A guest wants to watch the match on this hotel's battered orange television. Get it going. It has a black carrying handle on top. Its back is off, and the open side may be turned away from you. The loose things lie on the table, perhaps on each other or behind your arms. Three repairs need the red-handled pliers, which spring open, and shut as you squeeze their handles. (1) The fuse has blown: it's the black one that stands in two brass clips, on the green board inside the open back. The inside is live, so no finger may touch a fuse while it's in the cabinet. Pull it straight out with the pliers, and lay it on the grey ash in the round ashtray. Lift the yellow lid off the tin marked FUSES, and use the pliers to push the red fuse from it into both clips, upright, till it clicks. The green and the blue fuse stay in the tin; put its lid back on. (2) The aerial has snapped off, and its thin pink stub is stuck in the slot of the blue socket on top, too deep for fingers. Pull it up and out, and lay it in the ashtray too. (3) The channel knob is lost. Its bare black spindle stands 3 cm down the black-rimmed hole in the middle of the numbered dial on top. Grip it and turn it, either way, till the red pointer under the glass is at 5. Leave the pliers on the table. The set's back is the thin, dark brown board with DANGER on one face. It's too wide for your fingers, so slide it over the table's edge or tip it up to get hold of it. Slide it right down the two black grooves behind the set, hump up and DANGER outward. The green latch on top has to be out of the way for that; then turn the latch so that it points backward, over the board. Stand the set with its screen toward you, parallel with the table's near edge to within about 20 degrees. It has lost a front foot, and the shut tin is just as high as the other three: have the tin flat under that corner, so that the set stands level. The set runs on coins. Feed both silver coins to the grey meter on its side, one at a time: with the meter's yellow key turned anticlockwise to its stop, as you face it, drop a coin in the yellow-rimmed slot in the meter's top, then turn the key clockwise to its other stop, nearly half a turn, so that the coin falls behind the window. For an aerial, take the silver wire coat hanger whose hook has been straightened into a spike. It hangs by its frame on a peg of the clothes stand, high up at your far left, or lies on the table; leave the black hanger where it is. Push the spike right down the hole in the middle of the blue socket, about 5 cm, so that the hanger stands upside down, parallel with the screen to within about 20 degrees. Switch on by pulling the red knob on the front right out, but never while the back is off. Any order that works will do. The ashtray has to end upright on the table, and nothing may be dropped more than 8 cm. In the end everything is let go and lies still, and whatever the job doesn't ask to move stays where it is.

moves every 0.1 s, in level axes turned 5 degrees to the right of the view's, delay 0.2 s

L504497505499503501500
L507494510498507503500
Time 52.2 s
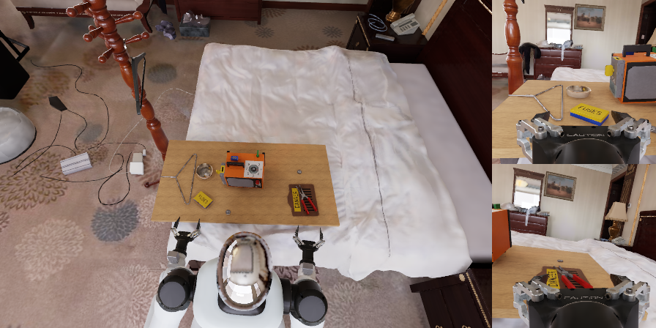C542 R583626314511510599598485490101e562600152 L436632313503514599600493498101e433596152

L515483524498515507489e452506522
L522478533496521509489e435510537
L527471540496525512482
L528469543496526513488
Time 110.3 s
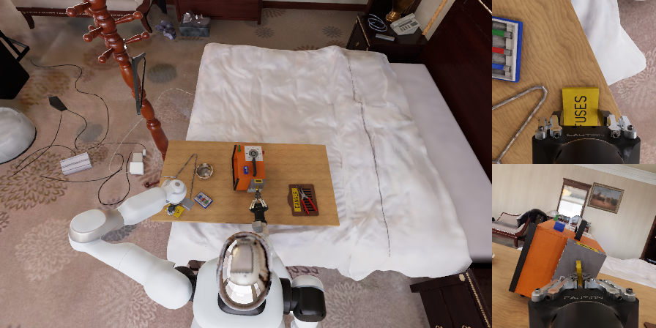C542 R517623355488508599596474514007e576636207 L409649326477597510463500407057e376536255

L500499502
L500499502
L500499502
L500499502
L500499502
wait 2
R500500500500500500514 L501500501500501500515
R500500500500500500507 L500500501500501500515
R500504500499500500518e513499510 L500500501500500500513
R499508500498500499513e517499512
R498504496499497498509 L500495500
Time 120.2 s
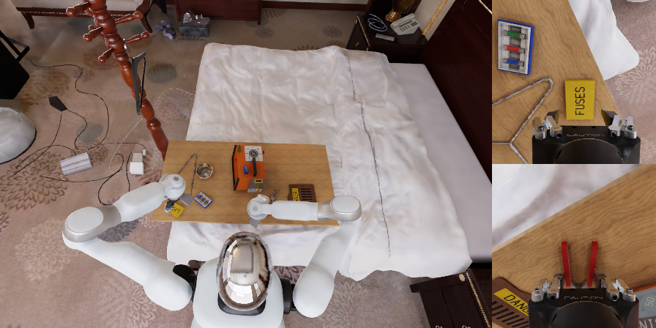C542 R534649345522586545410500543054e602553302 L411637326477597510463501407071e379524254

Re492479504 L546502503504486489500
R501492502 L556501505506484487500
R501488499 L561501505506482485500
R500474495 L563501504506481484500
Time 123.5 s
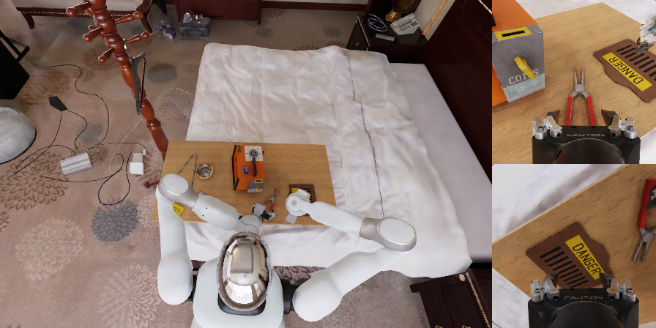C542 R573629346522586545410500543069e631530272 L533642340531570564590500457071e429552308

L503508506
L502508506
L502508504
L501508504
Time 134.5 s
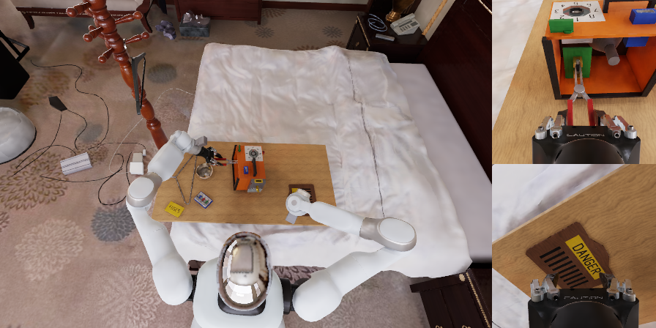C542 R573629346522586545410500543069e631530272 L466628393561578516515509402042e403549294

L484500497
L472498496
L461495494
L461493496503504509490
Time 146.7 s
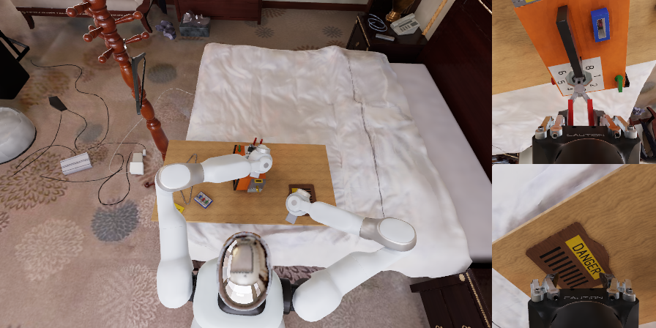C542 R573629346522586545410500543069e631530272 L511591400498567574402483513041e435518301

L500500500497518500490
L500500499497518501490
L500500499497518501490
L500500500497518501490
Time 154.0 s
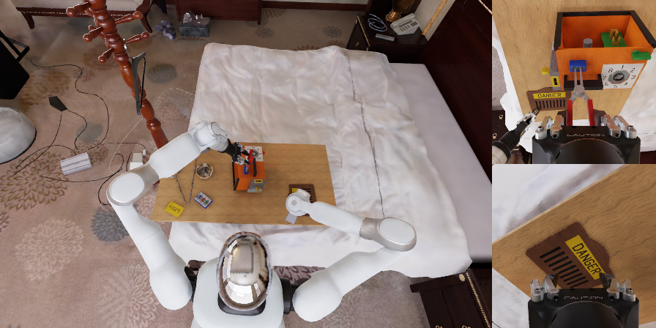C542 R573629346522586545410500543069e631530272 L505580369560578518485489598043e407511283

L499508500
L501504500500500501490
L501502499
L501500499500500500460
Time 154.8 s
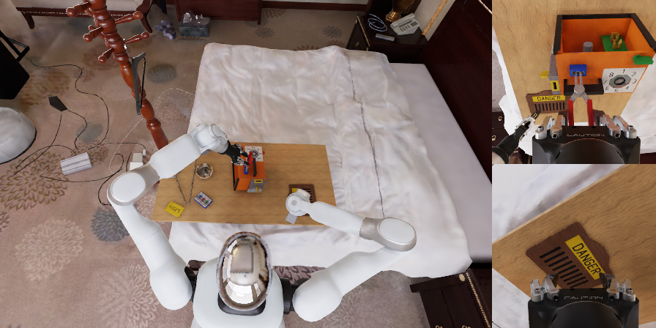C542 R573629346522586545410500543069e631530272 L505583369559579518484489598040e408510283

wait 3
L501494499
L502488499
L504475498
L506466498
L500461499502498500490
L493461501504495500490
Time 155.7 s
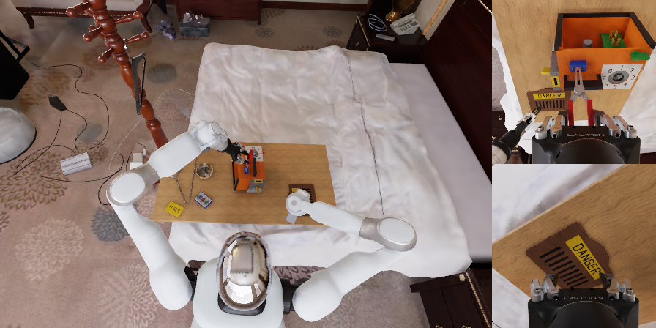C542 R573629346522586545410500543069e631530272 L505575368559579518484490598040e407508280

L469479503509485499490
L448498505513476499490
L441518496511474498490e450516451
L447525491510475496490e457521454
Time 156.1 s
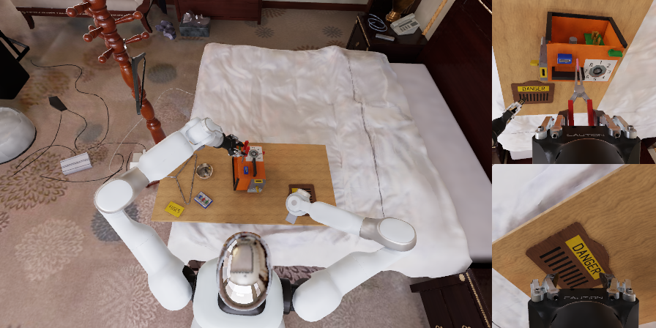C542 R573629346522586545410500543069e631530272 L496565372554576537467479592040e401506272

L447534490509475495490
L449538491509475493490
L453542492509477490490
L455544493509479488490
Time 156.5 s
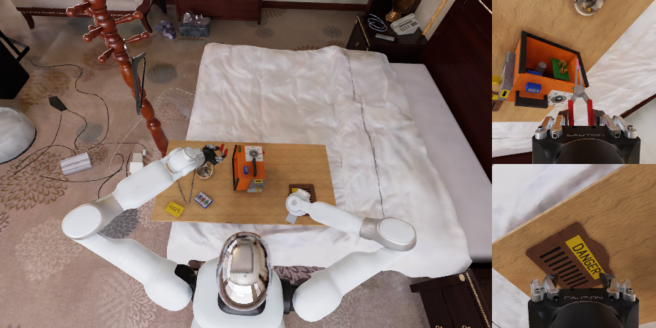C542 R573629346522586545410500543069e631530272 L467576373534561572428468562040e381520253

L454546497508480485490
L454546500509481483490
L455543504508484482490
L459541506507488481490
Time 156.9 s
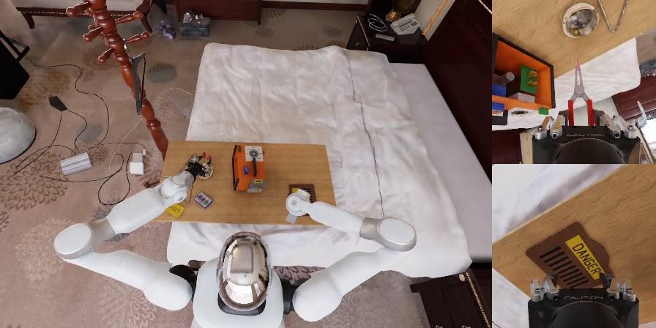C542 R573629346522586545410500543069e631530272 L447591374521541589407479531040e372538243

L468528508506492486490
L479521505503495492490
L492507503502498496490
L498504500e499506498
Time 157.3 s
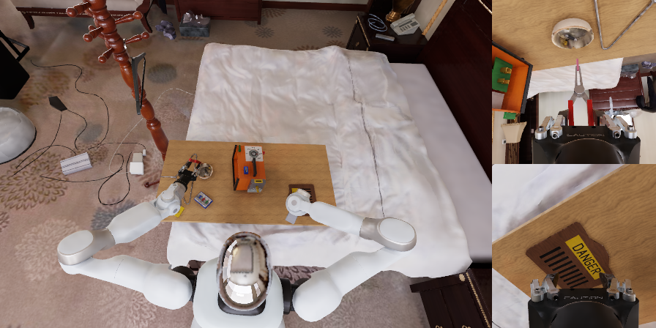C542 R573629346522586545410500543069e631530272 L434603376517529594402498518040e370546239

Le499505498
hold
L501498501
L501498501
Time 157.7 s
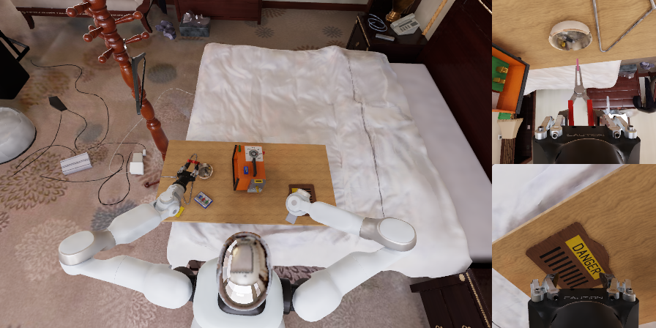C542 R573629346522586545410500543069e631530272 L434604376516529594402499517040e370547239

L501498501
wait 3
L500508498
L499515497
L498520495
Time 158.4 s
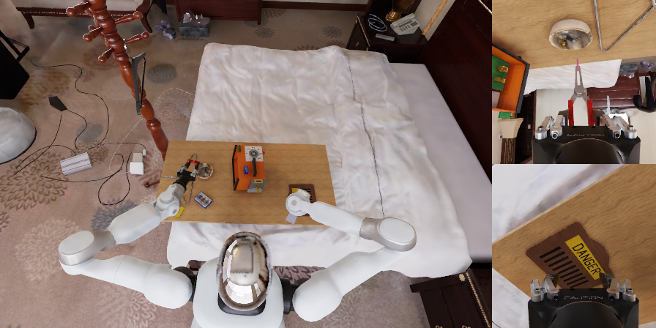C542 R573629346522586545410500543069e631530272 L434604376517528595402498518040e370547239

L498516496
L499512497
L499510499
L499509499
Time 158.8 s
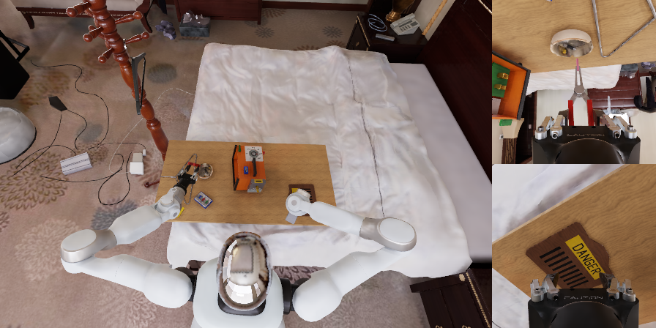C542 R573629346522586545410500543069e631530272 L434610375517528594402499518040e370547241

L499509499
L499510499
L499510499
L498507499
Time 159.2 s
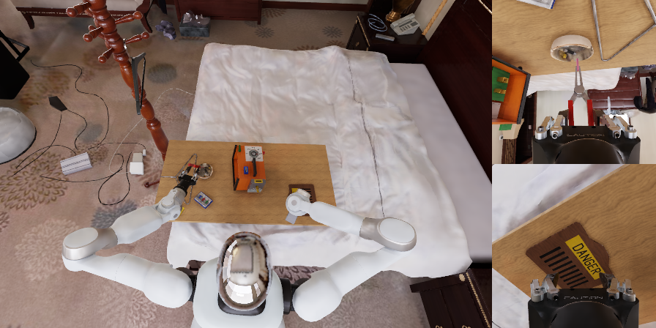C542 R573629346522586545410500543069e631530272 L434613375517528594402499518040e371547242

L498504499
L499502499
L499502499
L499502499
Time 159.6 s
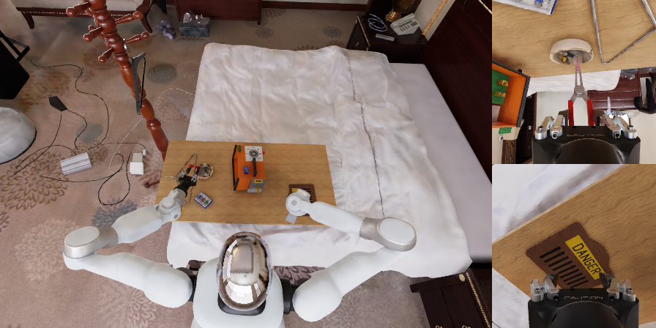C542 R573629346522586545410500543069e631530272 L434614375517529594402498518040e371547243

L499502499
L499502499
hold
hold
L500500500499500500509
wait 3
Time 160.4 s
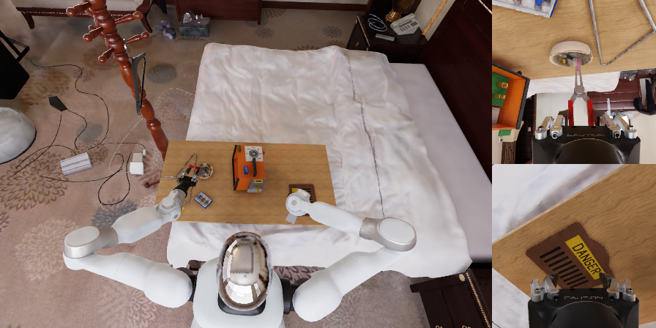C542 R573629346522586545410500543069e631530272 L433615375517530594402498518041e371547243

L501499500500500500509
hold
hold
hold
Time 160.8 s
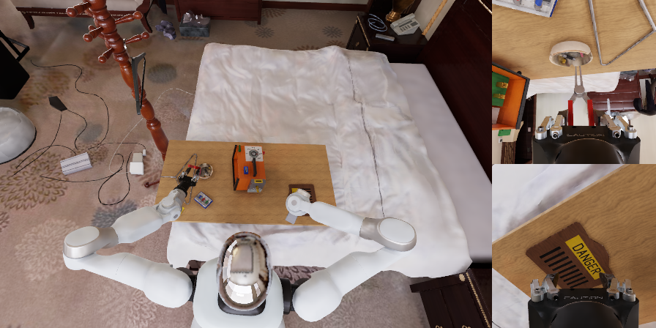C542 R573629346522586545410500543069e631530272 L434615375517530594402498518042e371547242

hold
L502486500
L504472499
L510475484495506502500
L514488469488512505500
L515498459484515506500
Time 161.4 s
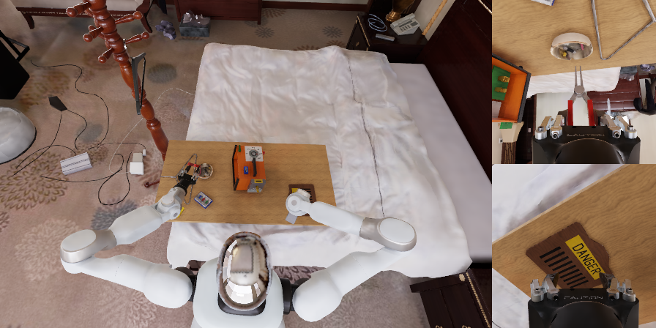C542 R573629346522586545410500543069e631530272 L436609372520535592403497522042e370549236

L517504454482517507500
L516507455482516507500
L514505459484515507500
L510503472489510505500
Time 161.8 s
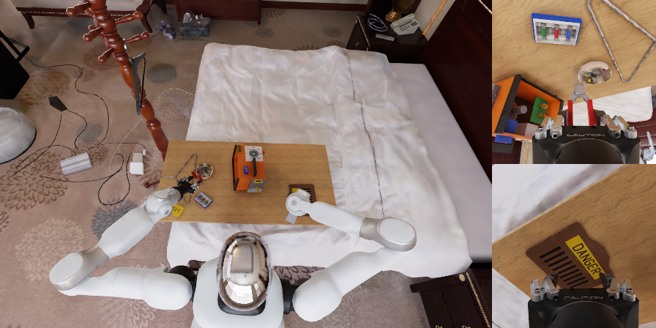C542 R573629346522586545410500543069e631530272 L443613352534561571411496546042e369556223

L506501485494506502500
L504501493497503501500
hold
hold
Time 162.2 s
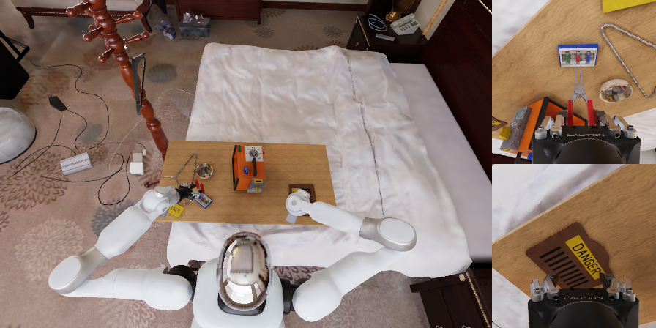C542 R573629346522586545410500543069e631530272 L446614344538571560417498556042e369557222

hold
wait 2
L500500500500500500509
hold
hold
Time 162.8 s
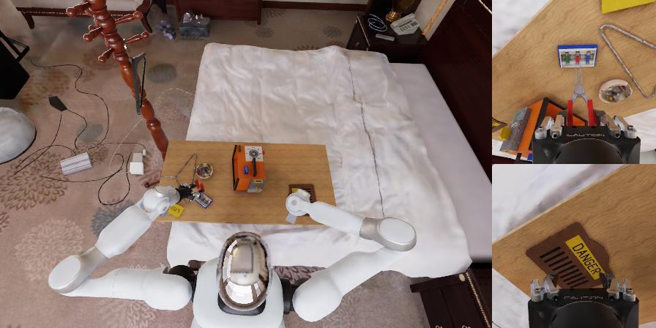C542 R573629346522586545410500543069e631530272 L446614344538571560417498556042e369557222

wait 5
L499504499499501500500
L498507498
L498509498
L499509498498500499500
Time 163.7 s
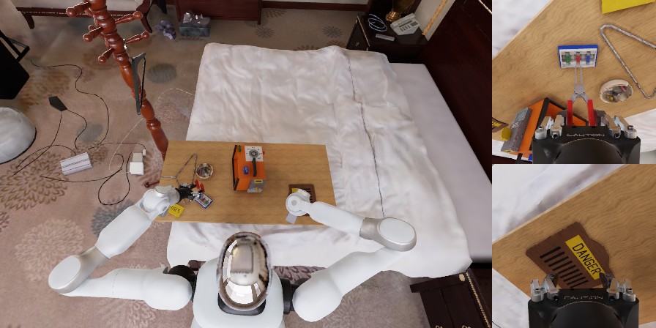C542 R573629346522586545410500543069e631530272 L446614344538571559417498556043e369556222

L499509498
L499509499
L500509499
L500506499
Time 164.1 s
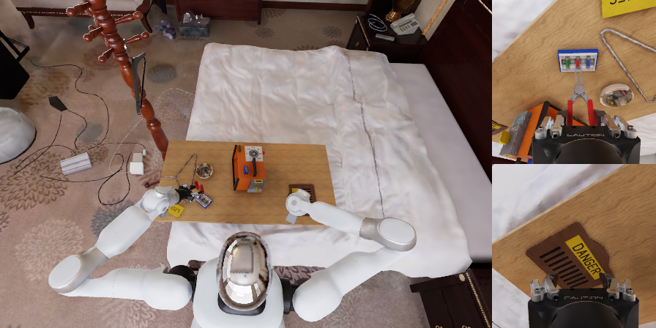C542 R573629346522586545410500543069e631530272 L445617343539571558417499556043e369556222

L500503499
hold
hold
hold
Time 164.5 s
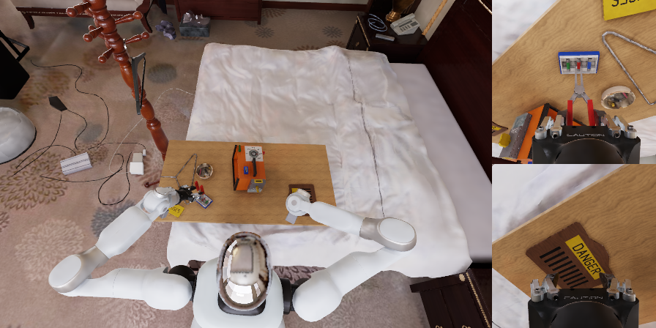C542 R573629346522586545410500543069e631530272 L445618343539571558417499556043e369556222

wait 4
L500503500
L500506500
L500508500
L499506500
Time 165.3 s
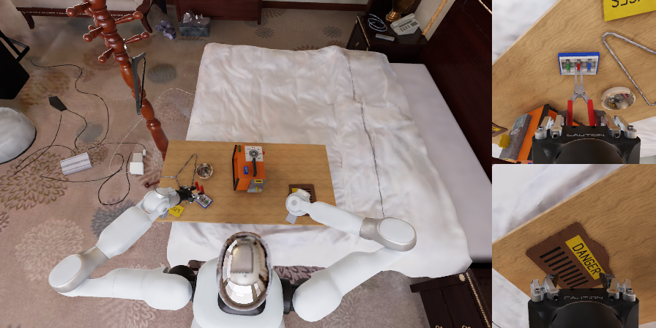C542 R573629346522586545410500543069e631530272 L446620343539571558417499556043e369556222

L499503500500500500490
hold
L500500500500500500460
L500500500500500500460
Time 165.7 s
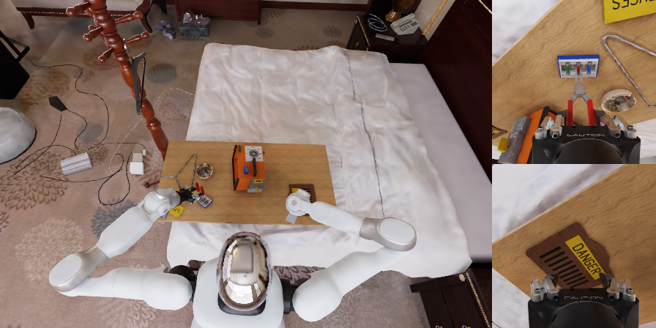C542 R573629346522586545410500543069e631530272 L445621343539571558417499556042e369556222

L500500500500500500460
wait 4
L500494500
L500488500
L501484500
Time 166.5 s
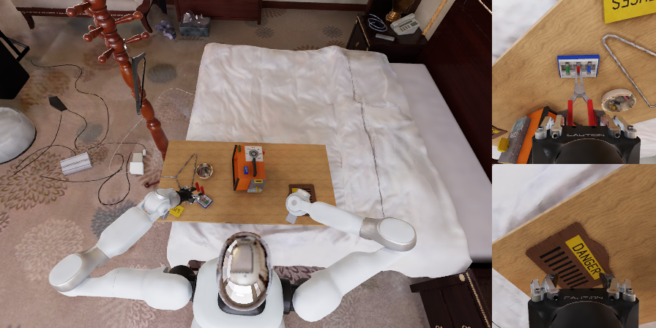C542 R573629346522586545410500543069e631530272 L445621343538572558417499556042e369556222

L501485500
L501479504498498497490
L501473509497495495490
L498481521493487492490
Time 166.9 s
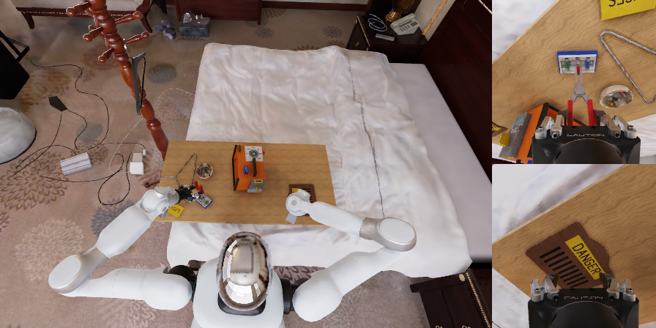C542 R573629346522586545410500543069e631530272 L446615343539572557417502555042e369555224

L497495526487481488490
L496503524484481487490
L495505520484481487490
L495505516483481488490
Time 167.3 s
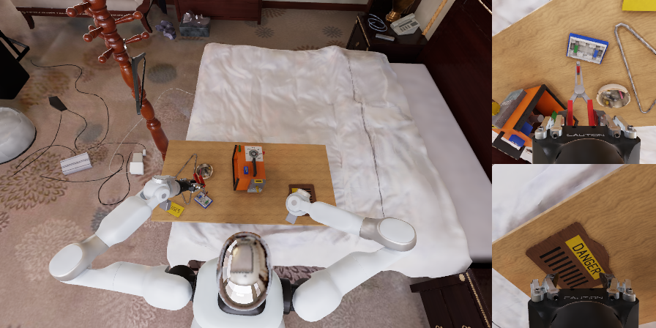C542 R573629346522586545410500543069e631530272 L446611351539575553409524532042e370547233

L496506513482482488490
L496506513482481489490
L495507512481481489490
L497506512481482489490e510489526
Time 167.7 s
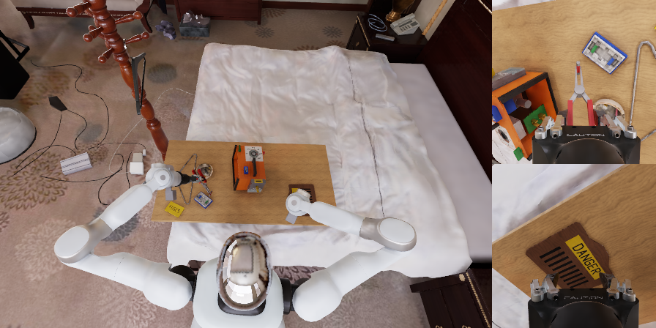C542 R573629346522586545410500543069e631530272 L445614356540581543411546496042e372539244

L495507513482481490490e510491525
L498505514482481490490
L498506513481481490490
L498508515481480491490
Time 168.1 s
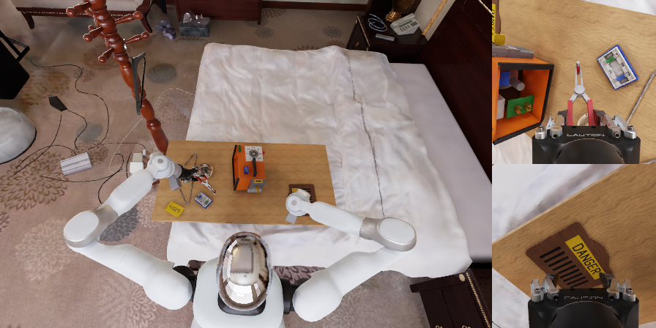C542 R573629346522586545410500543069e631530272 L445616360544585531426553459042e377533255

L498508517482480491490
L499507520482480491490e513505528
L498507522482479491490e514509528
L501505527483478491490
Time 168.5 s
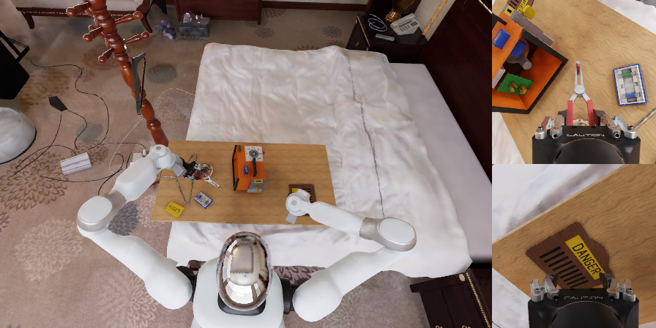C542 R573629346522586545410500543069e631530272 L445620365548585519451545425042e383531267

L501505529484478491490
L502505532484478491490
L501506535484478491490
L505505541486478491490
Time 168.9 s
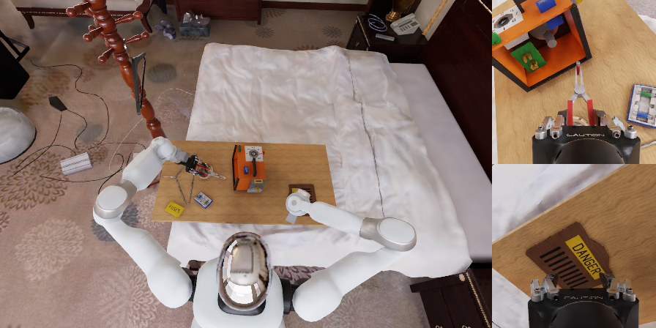C542 R573629346522586545410500543069e631530272 L447623375555582514484526405042e391535279

L506505544486477492490
L516504530492486495490e520519522
L524502517499495498490e511512511
L522499508
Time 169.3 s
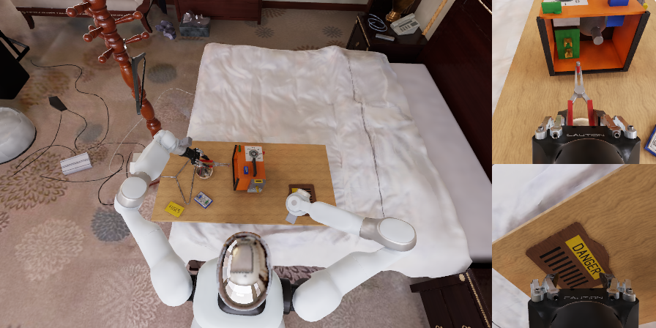C542 R573629346522586545410500543069e631530272 L451626389559579514514508401042e400541290

L516499504
L508500502
L504499501
L502498501
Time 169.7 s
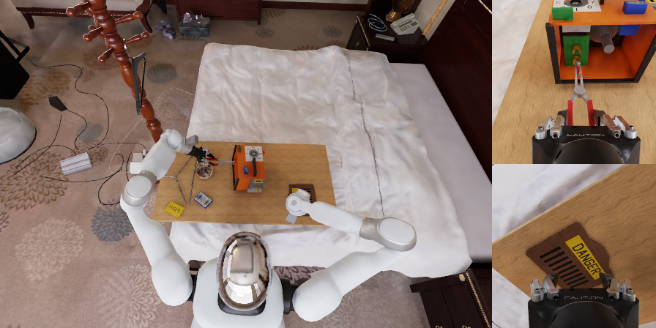C542 R573629346522586545410500543069e631530272 L457626391560579515515508401042e403543293

L502498501
L502498501
L502498502
L501498502
L501498502
L501497501
L502497501
L502498501
L501498501
L501497501
L511497504500500501490
L518497505
L519496505502500501490
L513497504
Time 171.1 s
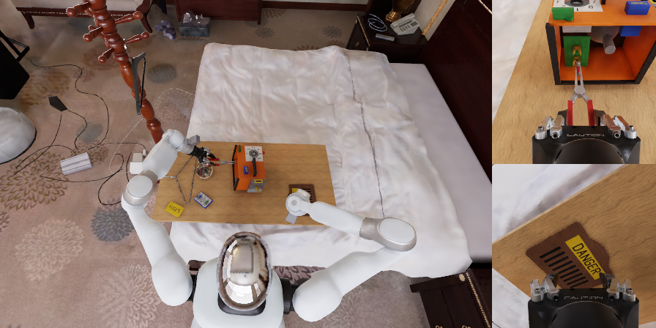C542 R573629346522586545410500543069e631530272 L460626392559579515515507401042e404543293

L512497503
L511498503
L508497502
L507498502
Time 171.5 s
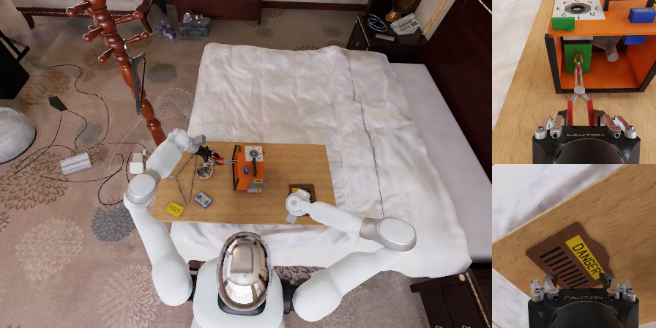C542 R573629346522586545410500543069e631530272 L464626393558580516515509402042e405542295

L509499502
L508499502
L509499502
L509499502
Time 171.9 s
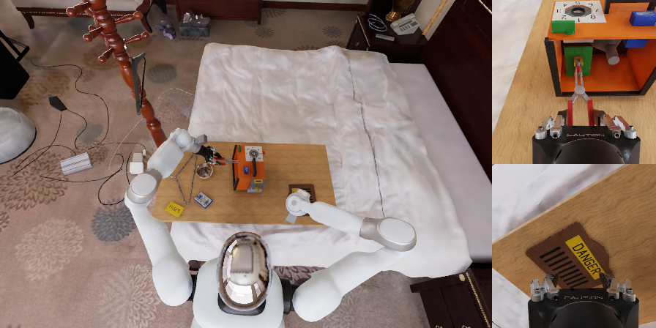C542 R573629346522586545410500543069e631530272 L466626393558580516515509402042e406542295

L507499502
L507499502
L506498501
L505498501
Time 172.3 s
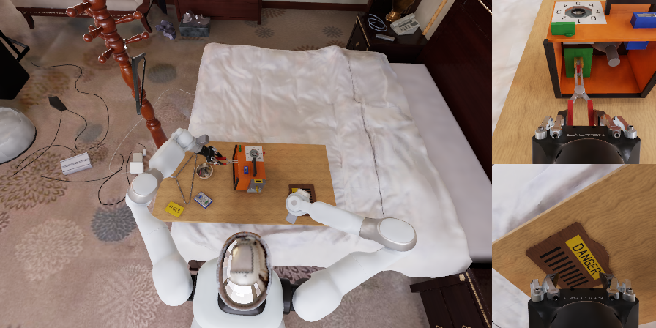C542 R573629346522586545410500543069e631530272 L467626394558580516515509402042e407542296

L505498501
L505498501
L505498501
L504498501
L503498501
L502499500
L502499500
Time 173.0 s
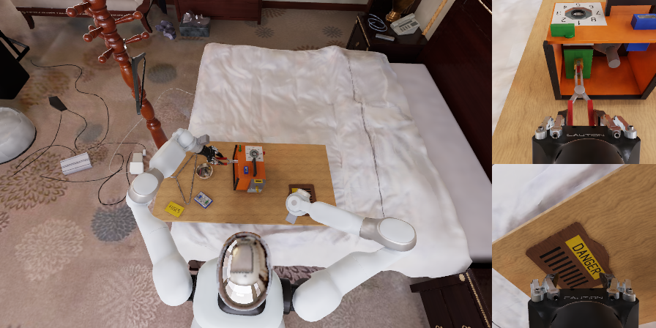C542 R573629346522586545410500543069e631530272 L468626394558580516515509402042e407542296

L501499500
L501499500
L501499500
L501499500
L501499500
hold
hold
hold
L501499500500500501509
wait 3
L498501500
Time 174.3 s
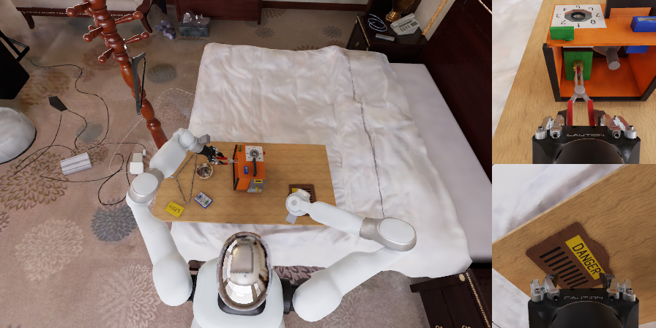C542 R573629346522586545410500543069e631530272 L469626394558580516515509402043e407542296

L498501500
hold
L498501500500500500509
hold
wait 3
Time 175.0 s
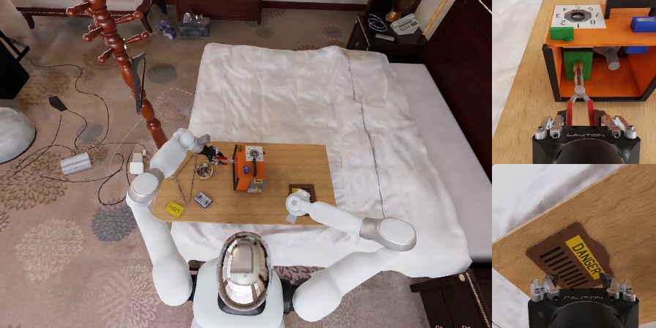C542 R573629346522586545410500543069e631530272 L469626394558580516515509402044e407542296

L493500500
L488499499
L477498497
L469496496
L460494496
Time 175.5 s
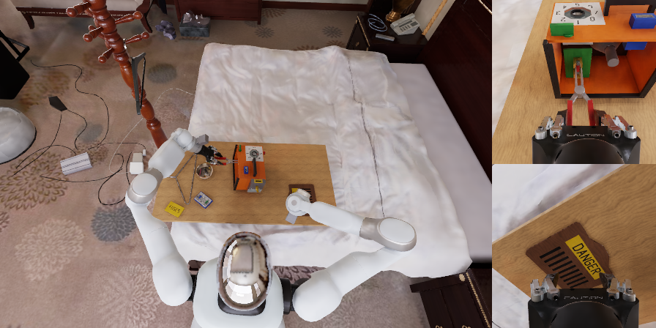C542 R573629346522586545410500543069e631530272 L465626393558580516514509401044e405542294

L458494496
L466506511501490496500
L475518525502481492500e487525493
L491527533500477492500e495529499
